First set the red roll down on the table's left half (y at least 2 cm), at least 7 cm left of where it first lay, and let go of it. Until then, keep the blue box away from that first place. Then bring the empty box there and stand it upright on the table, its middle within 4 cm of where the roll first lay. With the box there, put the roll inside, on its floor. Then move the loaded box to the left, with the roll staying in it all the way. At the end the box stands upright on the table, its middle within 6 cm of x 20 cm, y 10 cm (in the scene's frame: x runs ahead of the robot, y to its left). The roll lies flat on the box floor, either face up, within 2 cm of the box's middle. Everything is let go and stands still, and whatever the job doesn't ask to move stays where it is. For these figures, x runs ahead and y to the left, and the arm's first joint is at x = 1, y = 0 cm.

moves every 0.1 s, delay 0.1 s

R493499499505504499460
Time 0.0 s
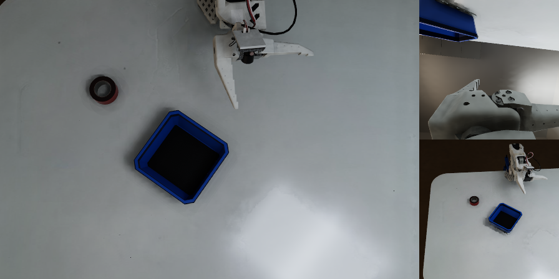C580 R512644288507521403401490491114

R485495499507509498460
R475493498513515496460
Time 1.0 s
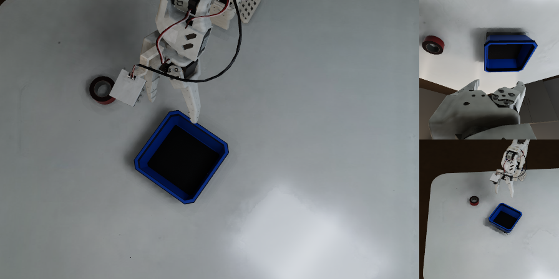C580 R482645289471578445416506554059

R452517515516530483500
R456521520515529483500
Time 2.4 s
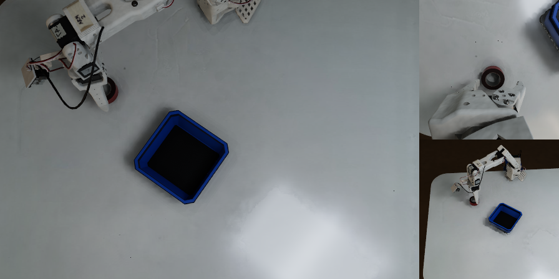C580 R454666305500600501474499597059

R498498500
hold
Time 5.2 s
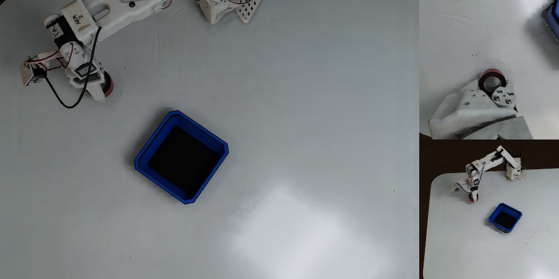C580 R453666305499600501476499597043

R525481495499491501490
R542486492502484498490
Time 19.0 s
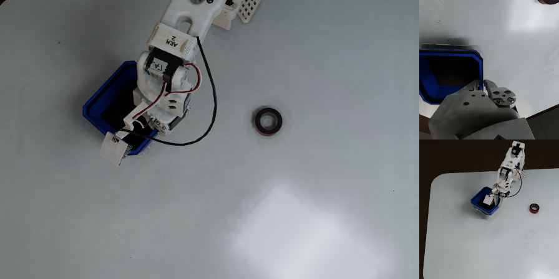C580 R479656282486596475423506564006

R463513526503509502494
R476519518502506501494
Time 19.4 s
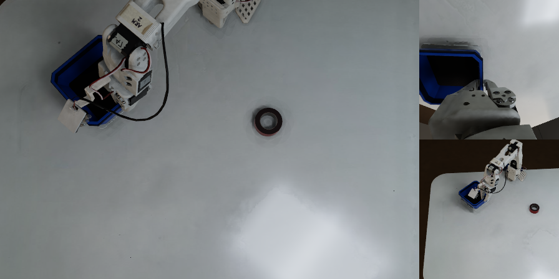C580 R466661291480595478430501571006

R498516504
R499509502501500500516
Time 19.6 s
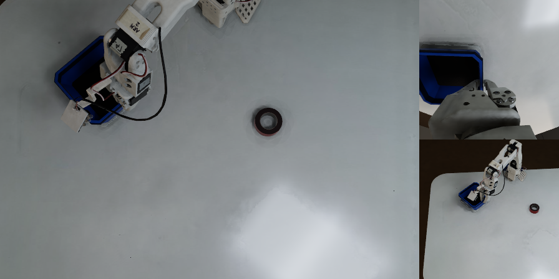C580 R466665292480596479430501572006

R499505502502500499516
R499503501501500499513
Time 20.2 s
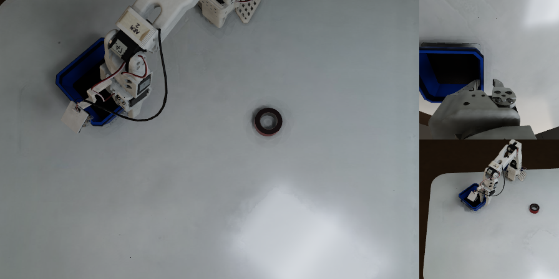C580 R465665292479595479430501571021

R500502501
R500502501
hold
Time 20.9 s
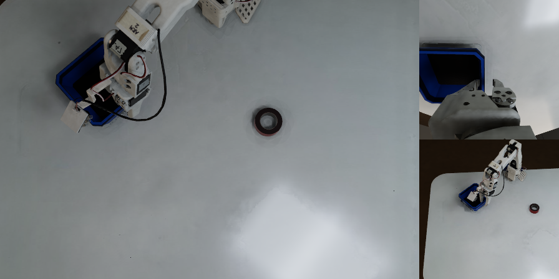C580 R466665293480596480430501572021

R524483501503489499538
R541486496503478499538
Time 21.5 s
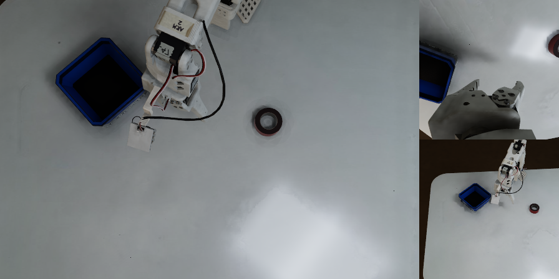C580 R488660292493599487406498534057

R555499497509462499500
R554500497508463500500
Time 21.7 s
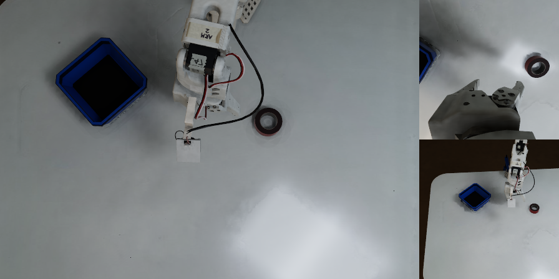C580 R499660291497600492400498507057

R547505498507468500500
R541510499506473501500
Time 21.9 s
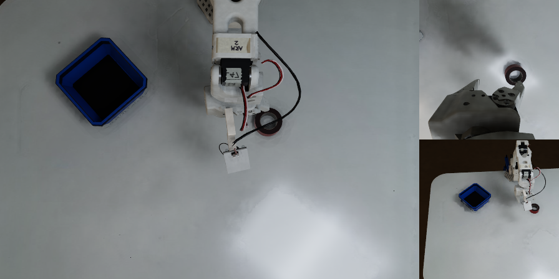C580 R509660290499600497402498482057

R525513500504485501500
R512514501501493500500
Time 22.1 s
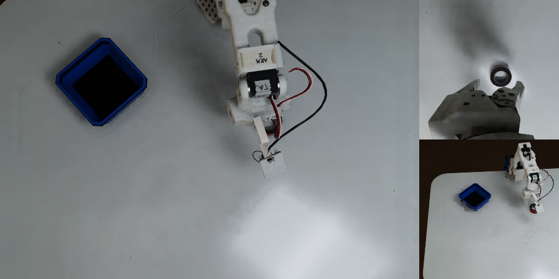C580 R516662289498600501406499467057

R505509501500497500500
R503503502
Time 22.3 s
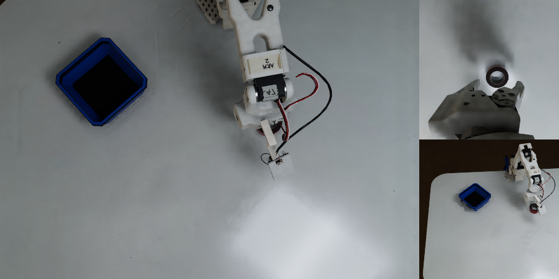C580 R517665289498600501407499464057

R503500501
R503500501
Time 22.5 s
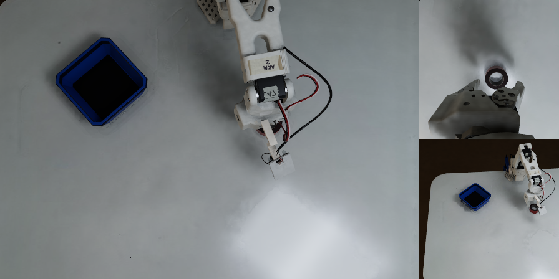C580 R518665289498600501407499464057

R503500501
R502500501
hold
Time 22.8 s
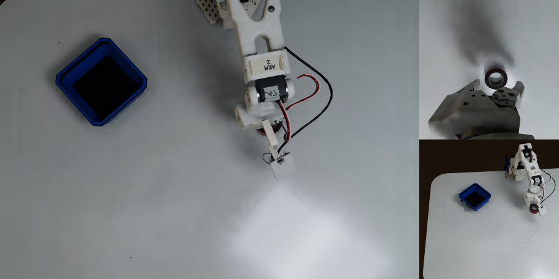C580 R518665289498600501407499464057

hold
hold
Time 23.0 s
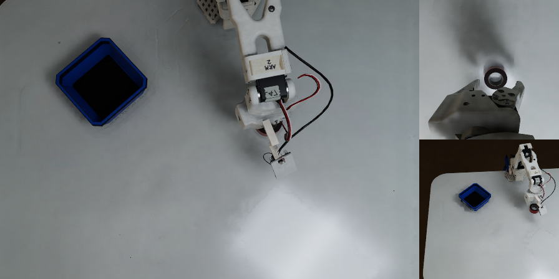C580 R518665289498600501407499463057

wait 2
R501509499
R502518498
R501519500
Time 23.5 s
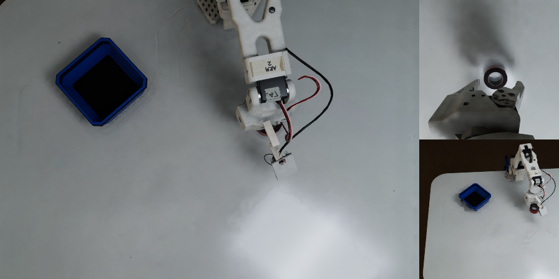C580 R518667289498600500407499463057

R500516500
R502509501501498500488
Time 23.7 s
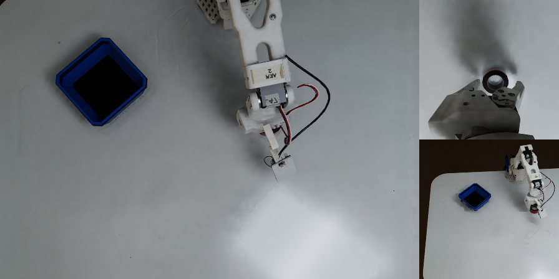C580 R519671289498600501407499462057

R503503503501498500488
R503500501500498500460
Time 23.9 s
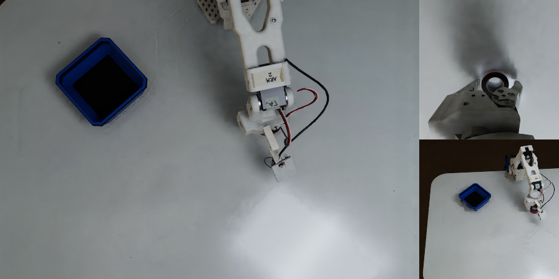C580 R519673289498600502408499461051

R501499500500500500460
R500499499499500500460
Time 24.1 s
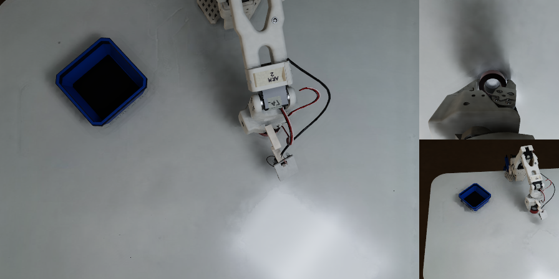C580 R519673290498600502408499460043

R500499500500500500460
R500499499500500500460
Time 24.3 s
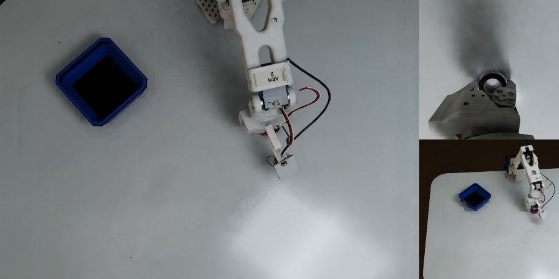C580 R519673290498600502408499460043

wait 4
R500492499
R500484499
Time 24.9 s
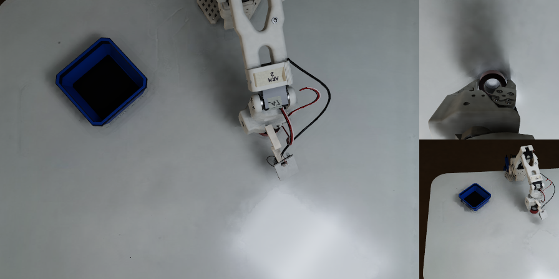C580 R519673290498600503408499460043

R490473502499508500490
R481464503497515499490
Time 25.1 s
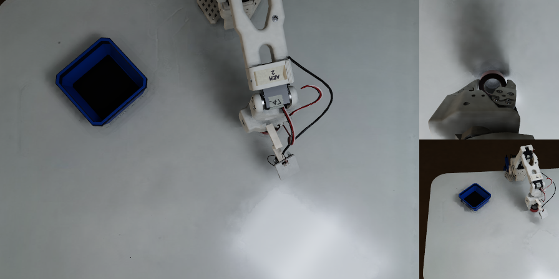C580 R519669290498600504408499460043

R465471504496528500490
R453481507497539500490
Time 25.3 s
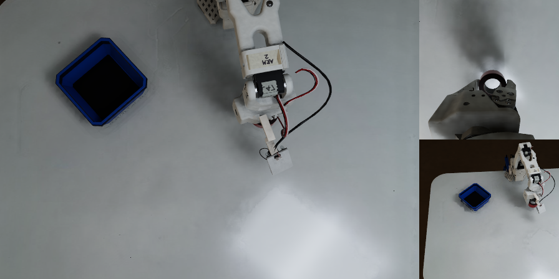C580 R517664291498600503406499465043

R450491511498542500490
R453497511498542500490
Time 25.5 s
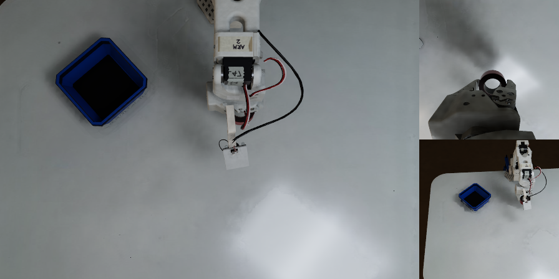C580 R505659293499600500400499499043

R454499511498542500490
R454499511497542500490
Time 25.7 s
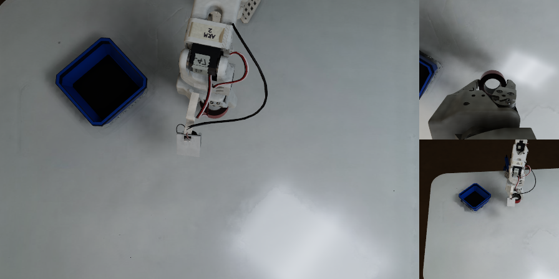C580 R498659295499600501402499521043

R453500511497542501490
R451500511497542501490
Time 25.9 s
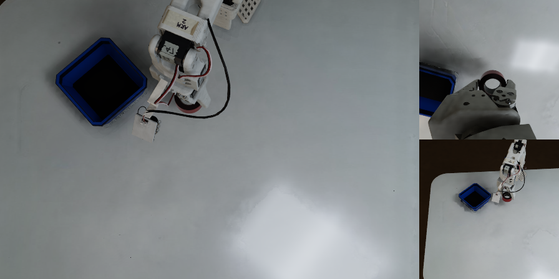C580 R487658298498600500417499555043

R448500511497542501490
R446500513497542501490
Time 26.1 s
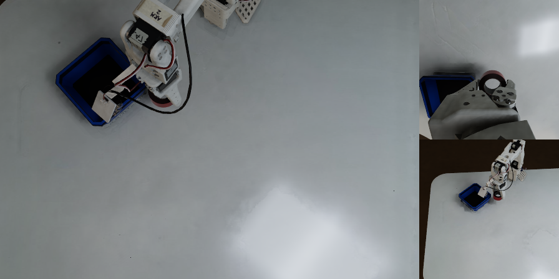C580 R480658299497600498431499572043

R450501512498535500490
R456502512499528500490
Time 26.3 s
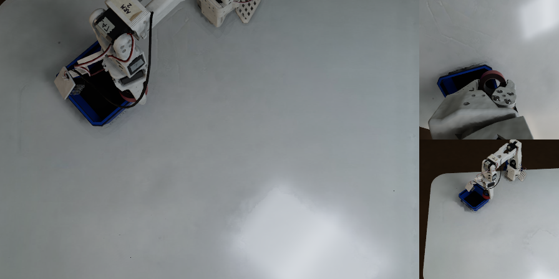C580 R469658301495600497455501590043

R470503509499519500490
R481503507500512500490
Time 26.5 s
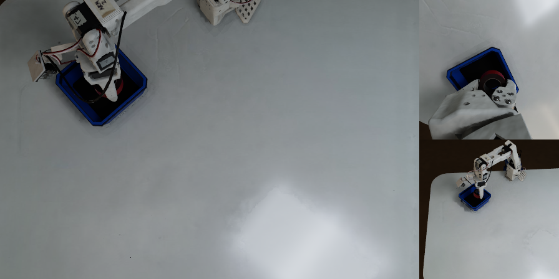C580 R459659304493600496476502597043

R491502504500506499490
R496501503500503499490
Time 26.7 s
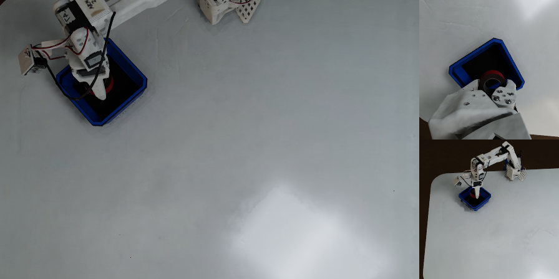C580 R456659304493600496482502598043

R499500503
R499500503
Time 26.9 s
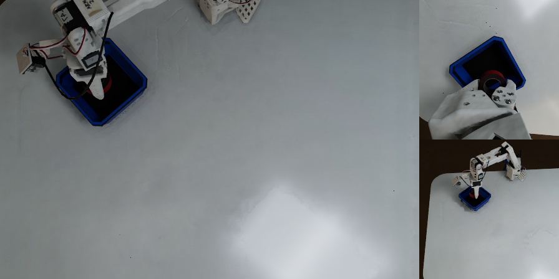C580 R455659304493600496482502598043

R499500503
R499500503
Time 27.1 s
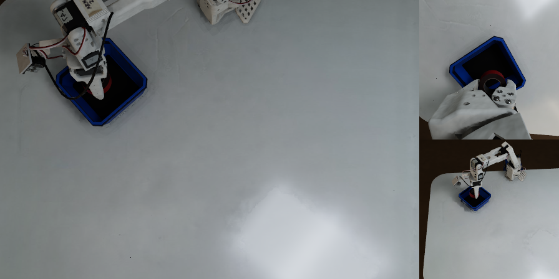C580 R455659304493600496482502598043

R500500502
hold
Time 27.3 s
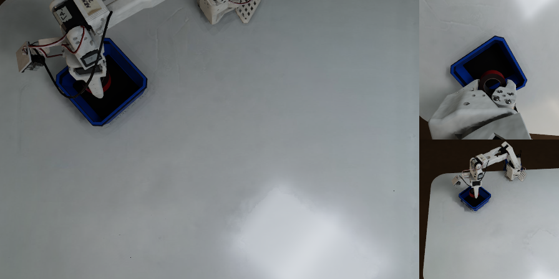C580 R455659305493600497483502599043

hold
R499507501501501499490
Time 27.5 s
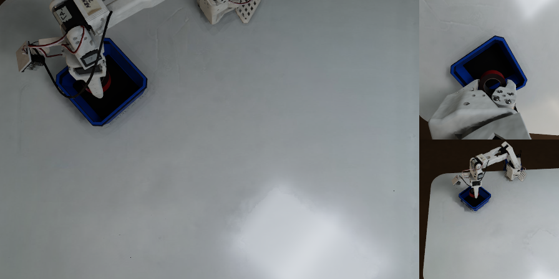C580 R455659305493600497483502599043

R499514503
R500523503502501497490
